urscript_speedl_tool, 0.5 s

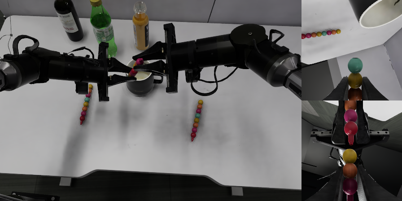R -23 433 298, -93 36 9, 2 29 -96, 15. L -54 523 324, 86 48 18, -3 -30 95, 15. Camera 703, 0 90 43, 100 0 0

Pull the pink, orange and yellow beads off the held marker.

speedl(in_tool([0.004, 0.000, 0.002, 0.00, 0.00, 0.00]), a=5) # right
rq_move(255) # right
speedl(in_tool([0.000, 0.000, 0.000, 0.00, 0.00, 0.00]), a=5) # left
rq_move(255) # left
